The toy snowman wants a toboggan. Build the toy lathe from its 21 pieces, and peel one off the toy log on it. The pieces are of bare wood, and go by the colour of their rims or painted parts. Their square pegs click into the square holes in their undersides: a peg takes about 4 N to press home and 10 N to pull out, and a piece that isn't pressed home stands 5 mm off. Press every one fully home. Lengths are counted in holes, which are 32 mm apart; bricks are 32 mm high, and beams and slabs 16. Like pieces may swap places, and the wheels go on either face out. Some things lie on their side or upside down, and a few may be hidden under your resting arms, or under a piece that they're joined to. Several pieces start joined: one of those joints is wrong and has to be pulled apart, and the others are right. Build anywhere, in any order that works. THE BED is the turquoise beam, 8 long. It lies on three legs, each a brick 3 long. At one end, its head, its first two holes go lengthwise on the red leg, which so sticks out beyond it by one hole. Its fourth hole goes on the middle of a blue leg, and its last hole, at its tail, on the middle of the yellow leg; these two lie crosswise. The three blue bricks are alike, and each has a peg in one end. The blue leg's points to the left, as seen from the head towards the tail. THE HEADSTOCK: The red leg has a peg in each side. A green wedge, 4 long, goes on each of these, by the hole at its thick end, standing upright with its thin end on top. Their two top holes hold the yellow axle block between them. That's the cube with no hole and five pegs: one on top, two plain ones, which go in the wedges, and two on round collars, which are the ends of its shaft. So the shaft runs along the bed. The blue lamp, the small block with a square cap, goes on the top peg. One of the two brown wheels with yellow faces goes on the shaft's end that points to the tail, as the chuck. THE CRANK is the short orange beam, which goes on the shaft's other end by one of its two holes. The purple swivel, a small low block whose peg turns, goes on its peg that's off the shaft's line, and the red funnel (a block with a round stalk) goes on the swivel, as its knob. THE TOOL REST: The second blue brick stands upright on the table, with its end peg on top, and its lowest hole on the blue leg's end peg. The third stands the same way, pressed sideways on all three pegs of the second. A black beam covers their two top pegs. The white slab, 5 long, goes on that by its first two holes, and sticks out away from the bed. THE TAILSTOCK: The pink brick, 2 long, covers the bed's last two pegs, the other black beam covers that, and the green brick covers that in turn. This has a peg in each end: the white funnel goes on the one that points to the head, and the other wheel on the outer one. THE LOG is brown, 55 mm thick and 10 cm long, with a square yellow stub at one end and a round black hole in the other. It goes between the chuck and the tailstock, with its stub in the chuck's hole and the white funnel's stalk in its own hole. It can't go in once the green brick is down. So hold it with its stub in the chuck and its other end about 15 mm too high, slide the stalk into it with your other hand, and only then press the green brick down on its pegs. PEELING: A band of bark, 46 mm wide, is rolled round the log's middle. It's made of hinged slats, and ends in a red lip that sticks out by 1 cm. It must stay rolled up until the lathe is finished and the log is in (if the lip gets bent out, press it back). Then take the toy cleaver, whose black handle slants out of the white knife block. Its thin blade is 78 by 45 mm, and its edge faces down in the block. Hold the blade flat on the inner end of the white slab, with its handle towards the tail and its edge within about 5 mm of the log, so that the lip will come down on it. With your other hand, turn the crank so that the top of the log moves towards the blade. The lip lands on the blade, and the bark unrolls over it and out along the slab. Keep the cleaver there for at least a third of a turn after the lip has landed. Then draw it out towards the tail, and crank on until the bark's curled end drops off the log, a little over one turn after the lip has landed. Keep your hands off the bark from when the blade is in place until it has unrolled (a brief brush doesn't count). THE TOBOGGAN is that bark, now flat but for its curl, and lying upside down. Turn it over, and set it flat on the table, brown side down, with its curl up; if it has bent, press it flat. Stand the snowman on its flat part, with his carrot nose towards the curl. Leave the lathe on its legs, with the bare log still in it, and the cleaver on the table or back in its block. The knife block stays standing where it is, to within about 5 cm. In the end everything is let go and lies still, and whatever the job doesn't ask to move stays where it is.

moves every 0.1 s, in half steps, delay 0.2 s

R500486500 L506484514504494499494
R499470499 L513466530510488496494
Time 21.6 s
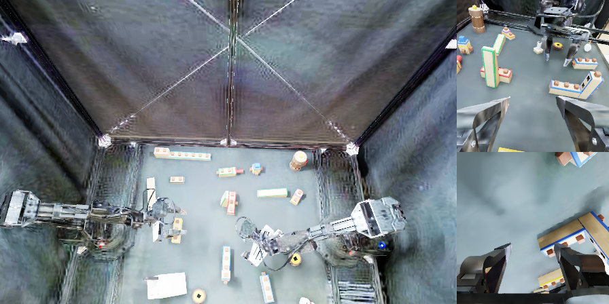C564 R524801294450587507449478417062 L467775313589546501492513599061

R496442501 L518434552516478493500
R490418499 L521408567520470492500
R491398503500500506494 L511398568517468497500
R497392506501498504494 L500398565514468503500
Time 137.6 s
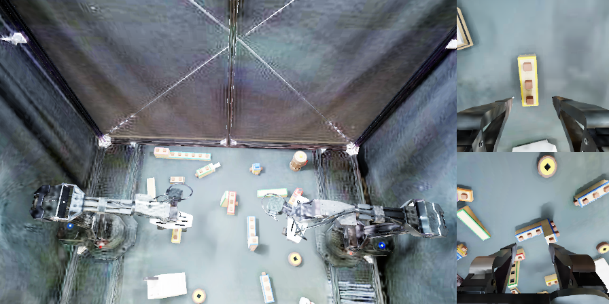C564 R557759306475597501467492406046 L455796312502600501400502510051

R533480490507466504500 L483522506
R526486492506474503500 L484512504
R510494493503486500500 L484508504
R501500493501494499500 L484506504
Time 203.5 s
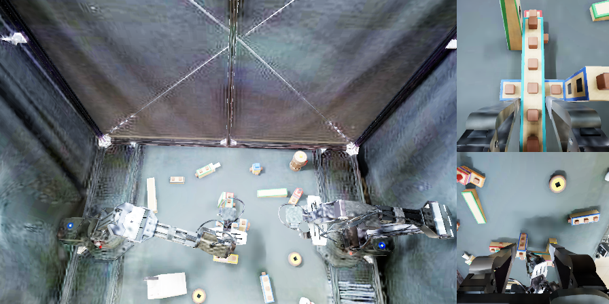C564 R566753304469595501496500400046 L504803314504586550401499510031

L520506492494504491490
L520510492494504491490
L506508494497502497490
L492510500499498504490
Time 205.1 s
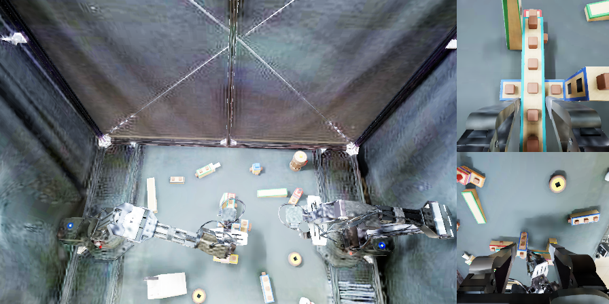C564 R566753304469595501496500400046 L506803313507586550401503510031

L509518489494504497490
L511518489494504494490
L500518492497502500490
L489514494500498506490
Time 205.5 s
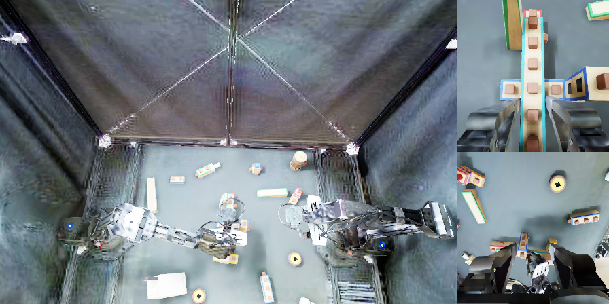C564 R566753304469595501496500400046 L506804313508587549401503511031

L480514497500496511490
L475516497501494513490
L486518497499498507490
L500516494497500500490
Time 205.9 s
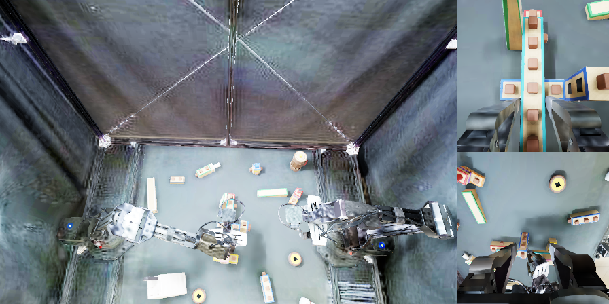C564 R566753304469595501496500400046 L505803312507586550401502510031

L509518489494502497490
L511518489494504497490
L509516489494504497490
L501514496496502501490
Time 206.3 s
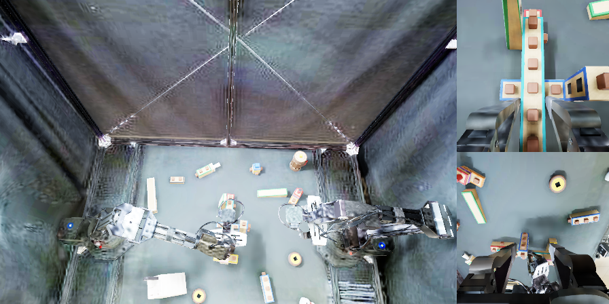C564 R566753304469595501496500400046 L505804312508587549401503510031

L494512503499500504490
L491512508499498507490
L493512507499498507490
L491514506500498506490
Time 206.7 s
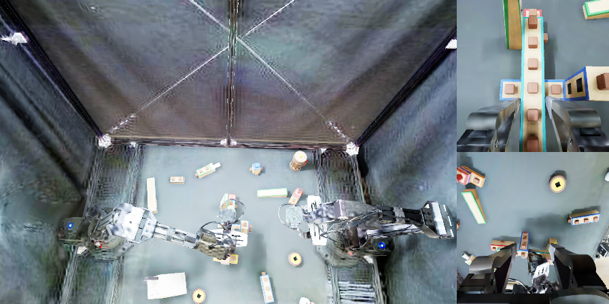C564 R566753304469595501496500400046 L506803312509587549401504511031

L494514506
L496516504
L494516506
L500500500500500500490
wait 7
L499496501
L501492504
L501490504
L503492506
L506490509
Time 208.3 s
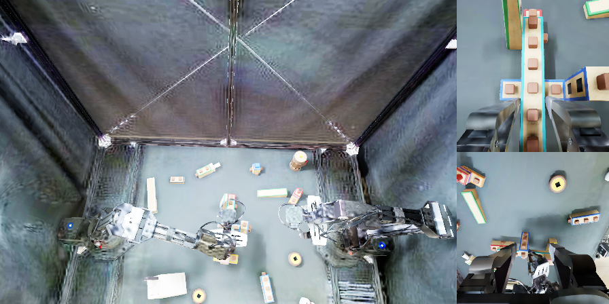C564 R566753304469595501496500400046 L506803312509587549401503512031

L506492509
L508490511
L506494511
L507498510
L506504509
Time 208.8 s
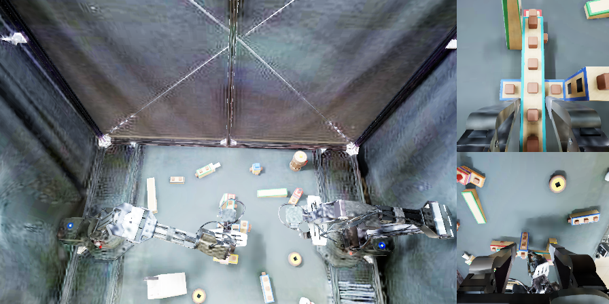C564 R566753304469595501496500400046 L506803312508587549401503512031

L507506507
L504510507
L504514507
L501518507
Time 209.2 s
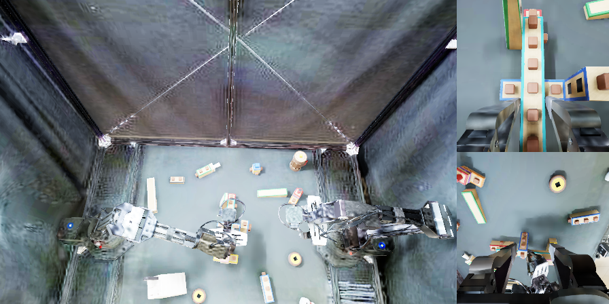C564 R566753304469595501496500400046 L506803312509587549401503512031

L500520506
L500500500
L500500500500500500490
hold
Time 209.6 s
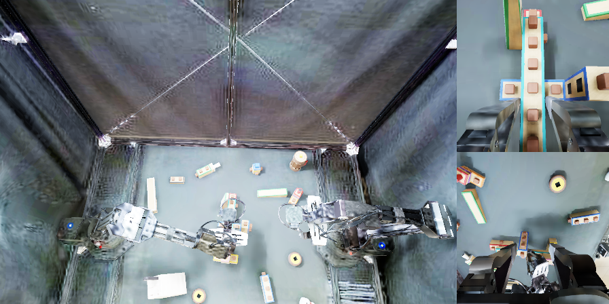C564 R566753304469595501496500400046 L507803313510586549401505512031

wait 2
L500496503
L503490503
L503492503
L503490503
L504490507
L504490507
L504492507
L506494509
L506498509
L506502509
L504506507
L504510507
L503514509
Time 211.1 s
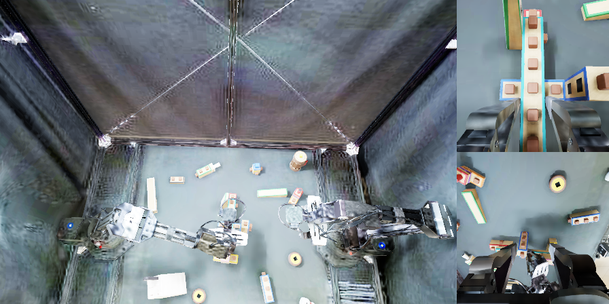C564 R566753304469595501496500400046 L507803313510586549401504512031

L501516507
L499520507
L499520507
L500500500500500500490
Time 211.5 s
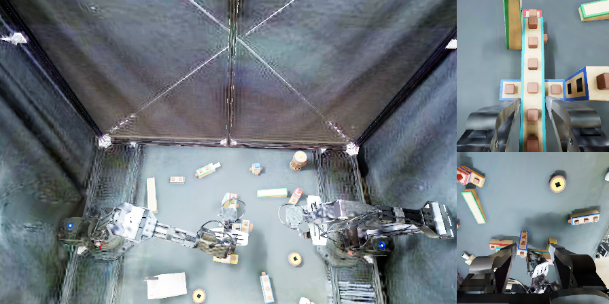C564 R566753304469595501496500400046 L508803313511586549401506513031

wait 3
L497506497
L497510494496498501490
L496508499
L496506504499498501490
L497502508
L497500511501498501490
L497498514
L498496518
L498496521503496500490
L498496524
L500498528
L500500525504496501490
L500502523
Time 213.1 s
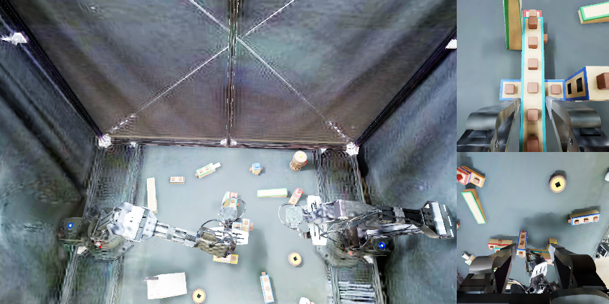C564 R566753304469595501496500400046 L508803314512586550401506512031

L500504517
L500504511
L500506511
L500508511
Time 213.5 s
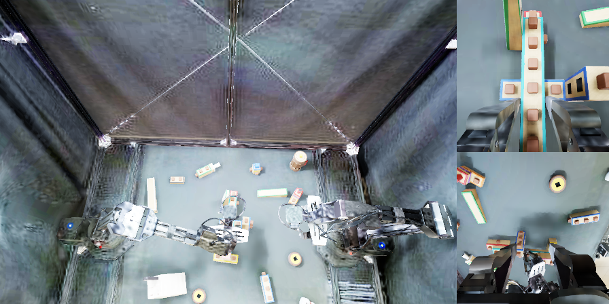C564 R566753304469595501496500400046 L508803316511586550401506512031

L500510511
L500500500500500500490
L500500500
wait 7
L499494499
L497490497500502500490
L500488497
L500490497
L501490496
L500490494499504499490
L500488494
L499492496
L499496496
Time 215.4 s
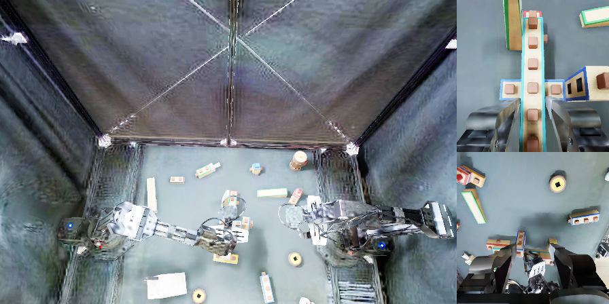C564 R566753304469595501496500400046 L508803316511586550401506512031

L500500497
L500504497
L499506496
L497510497
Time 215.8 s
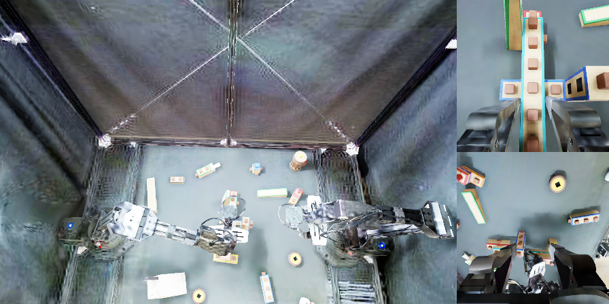C564 R566753304469595501496500400046 L508803316512586550401506513031

L500500500
hold
hold
hold
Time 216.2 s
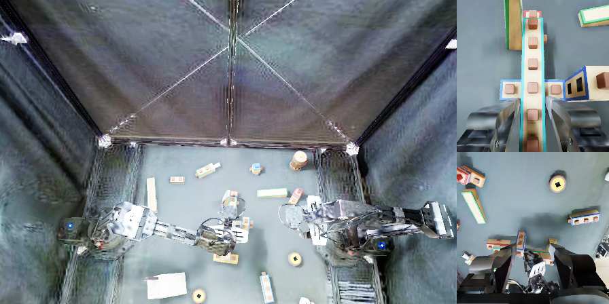C564 R566753304469595501496500400046 L508803316512586550401506513031

L497502491496498501490
L492506489494496503490
L492506486491496503490
L489508483490496504490
L485508487493494507490
L485506490496494507490
L483506494496494507490
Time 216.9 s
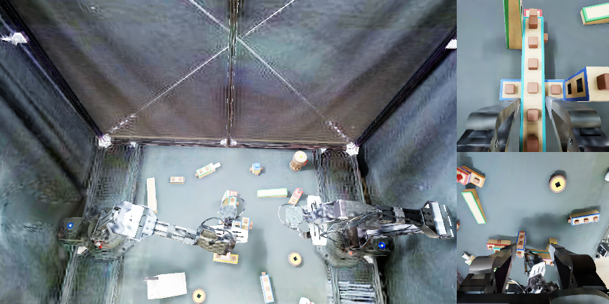C564 R566753304469595501496500400046 L507804315511587548401505512031

L484508496499494507490
L494508491497498503490
L506508489494500497490
L513508485494504494490
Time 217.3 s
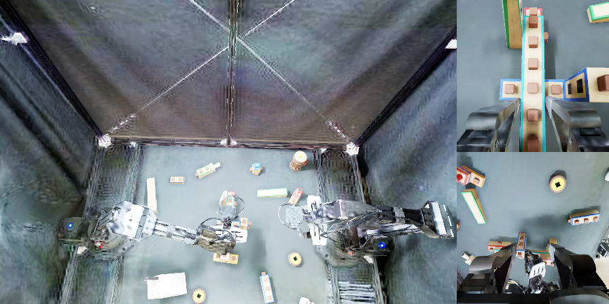C564 R566753304469595501496500400046 L506804315508587548401503510031

L519508482494504491490
L506508486496502496490
L489508491500500503490
L480508497503498509490
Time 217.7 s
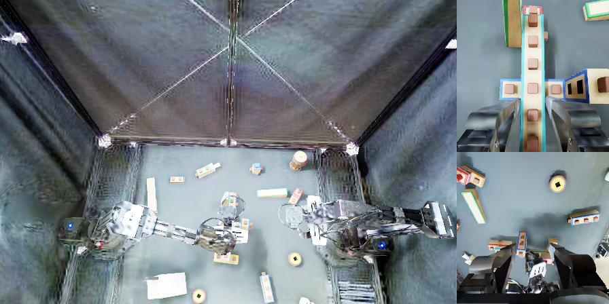C564 R566753304469595501496500400046 L507804314511588546401506511031

L473508498503496511490
L484510496501498507490
L499514490499502499490
L509516486496504496490
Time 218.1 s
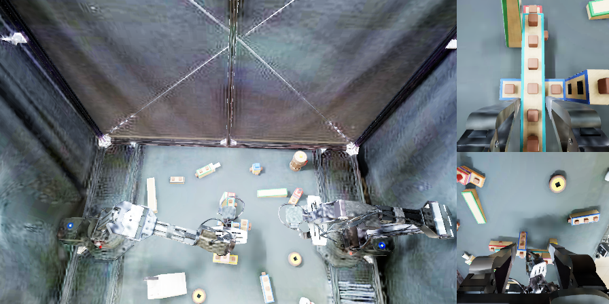C564 R566753304469595501496500400046 L506804314508588547401504510031

L514514483496506493490
L503510486499502499490
L489510491500498506490
L479510493500496508490
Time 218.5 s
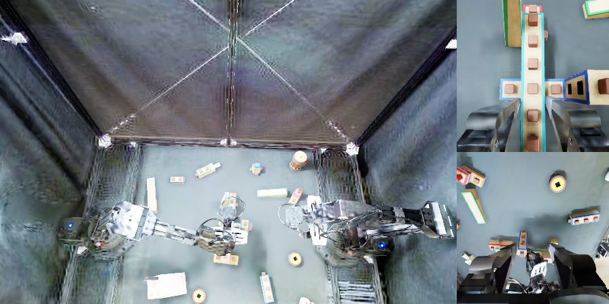C564 R566753304469595501496500400046 L507804313511588546401506512031

L473510496503494511490
L483510491501496507490
L499510487497500500490
L509512483496504496490
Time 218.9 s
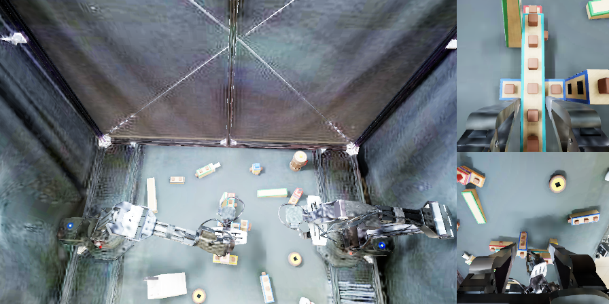C564 R566753304469595501496500400046 L506804313509588547401504510031

L514512480496504493490
L504510484497502497490
L490510487499498504490
L479510493500494508490
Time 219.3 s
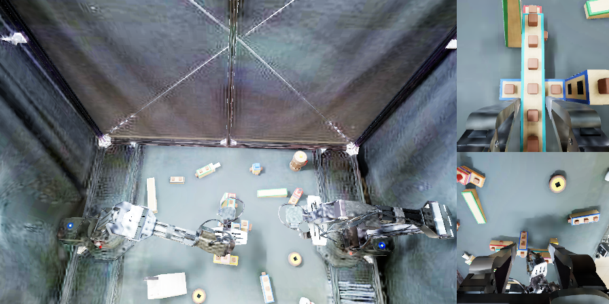C564 R566753304469595501496500400046 L507804313511588546401506511031

L473510493503494511490
L485512490501496507490
L500512486497500500490
L510514482496504496490
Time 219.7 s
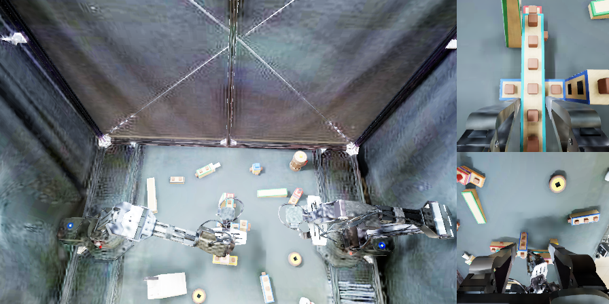C564 R566753304469595501496500400046 L505804313508588547400504509031

L516512479496506493490
L504512484497504497490
L490510487499500504490
L477510491501498510490
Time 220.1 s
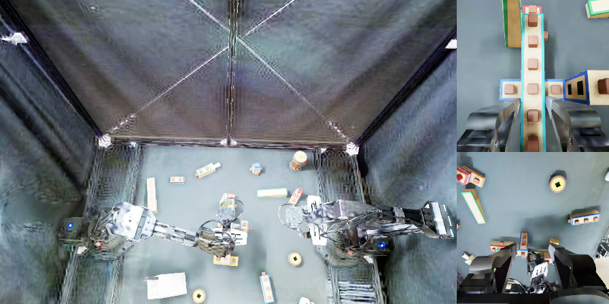C564 R566753304469595501496500400046 L506804312510588546401507510031

L473510493503498511490
L476510493501498510490
L487512496500500506490
L497514497
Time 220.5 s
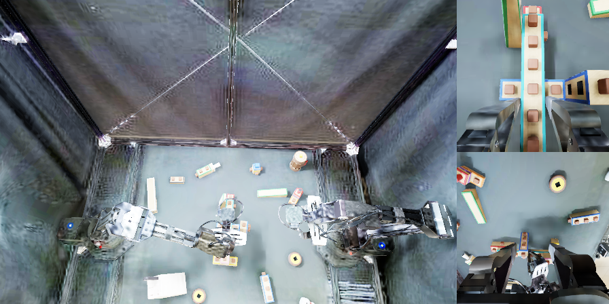C564 R566753304469595501496500400046 L505804312508588547401505509031

L503512500499502501490
L507514501497502500490
L506514500
L503514500
L503512500
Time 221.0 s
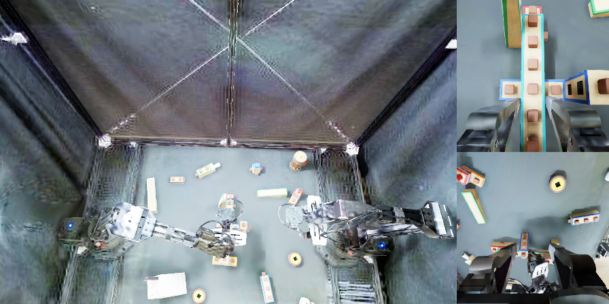C564 R566753304469595501496500400046 L505804312508588547401504510031

L503510500
L500500500500500500490
L500500500
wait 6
L493512490494498503490
L487528484491496506490
L485540479489494506490
L485540482489494506490
L482548479489494508490
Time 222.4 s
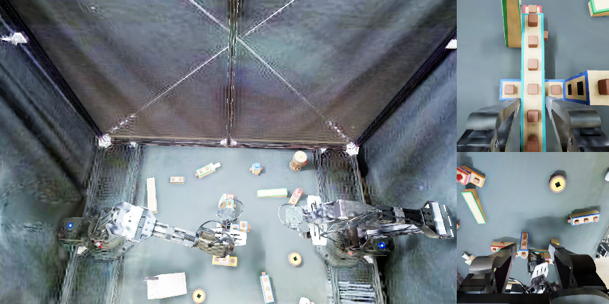C564 R566753304469595501496500400046 L505805312508588546401505509031

L479552476490494510490
L476556470489494511490
L475562469489494511490
L471562467489494511490
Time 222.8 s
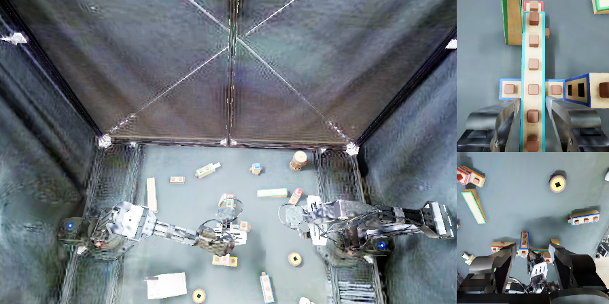C564 R566753304469595501496500400046 L505806312508590544400505508031

L471564464487494513490
L471560464487496513490
L471560464490496513490
L471556464490496513490
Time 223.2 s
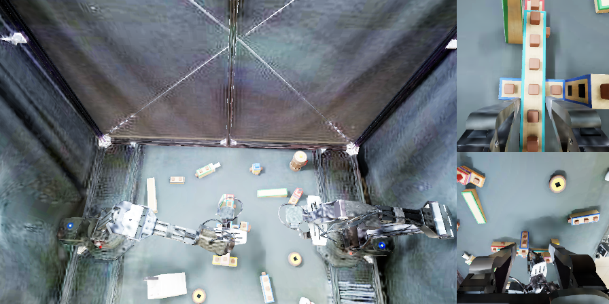C564 R566753304469595501496500400046 L505806312508590542400506506031

L469556463491496514490
L471554464490496513490
L471554464491498514490
L471552464490496513490
L471552464490496513490
L471552464491498514490
L471554464491498514490
L471554464491498514490
L471554464491498514490
L500500500500500500490
L500500500
L497504497
L497506497
L499504496
L499504496
L497504497
L497506497
L497506497
L499504496
L497506497
L497506497
L499504496
L497506497
L499504496
L497506497
L497506497
L497506497
L499504496
L497506497
L499504496
L497506497
L497506497
L497506497
L497506497
L497506497
L497506497
L497504497
L497506497
L497498497
L497492497
L496480499
L494468500
L486468506
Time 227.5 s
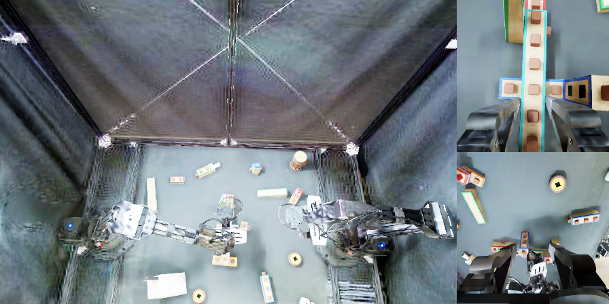C564 R566753304469595501496500400046 L505806312507591541400505505031

L483466511499498496490
L483468514
L486474517
L489478520500496494490
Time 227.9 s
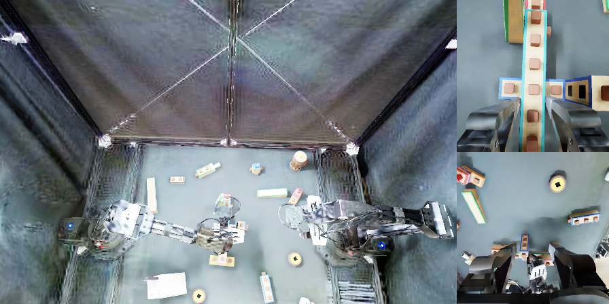C564 R566753304469595501496500400046 L502804312505591541400503505031

L490482518
L491482517
L493480516
L491480517
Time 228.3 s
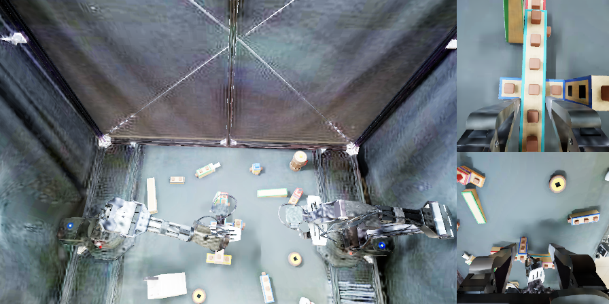C564 R566753304469595501496500400046 L499804313505591540400503505031

L493480516501496496490
L499480513
L501482510
L503480509
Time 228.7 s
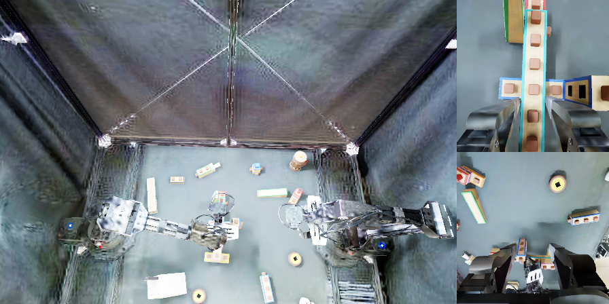C564 R566753304469595501496500400046 L497804315504591540400503504031

L503482509
L503480509
L503482509
L503484506
L501490504
L501494501
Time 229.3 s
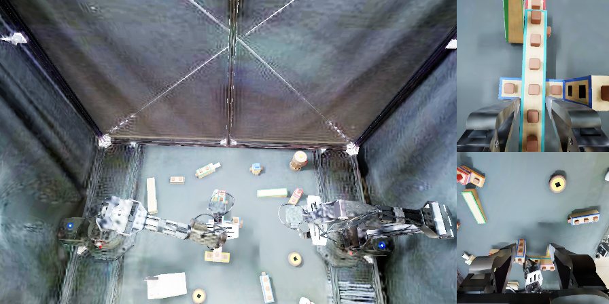C564 R566753304469595501496500400046 L497803315505591541400504503031

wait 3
L501502501
L503506503
L504512504500500497490
L504516504
L500516503
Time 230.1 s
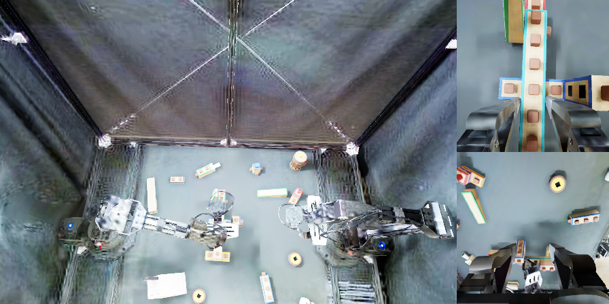C564 R566753304469595501496500400046 L498802316506591541400505503031

L499516501
L499518501
L499520501
L497524500
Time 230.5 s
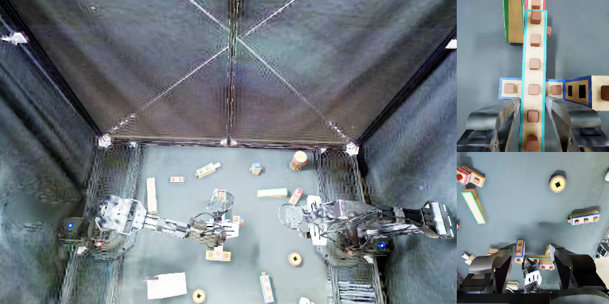C564 R566753304469595501496500400046 L498803316508591541400507503031

L497526500
L496528501
L496530499
L494528500
